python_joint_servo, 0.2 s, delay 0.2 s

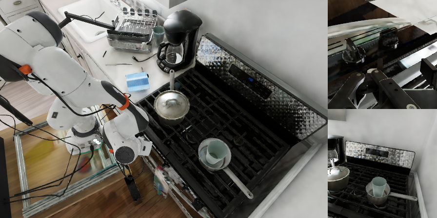R joints -37 -10 -22 -166 36 131 -91, 212 -151 47, 27 53 -80, -11 84 53, 59. Camera 132 -601 976, 26 48 -84, 88 -47 0
arm.servo_j([-0.652, -0.176, -0.391, -2.901, 0.634, 2.281, -1.580])
arm.gripper.move(0.059)

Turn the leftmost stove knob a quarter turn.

arm.servo_j([-0.650, -0.154, -0.394, -2.884, 0.613, 2.251, -1.560])
arm.gripper.move(0.085)
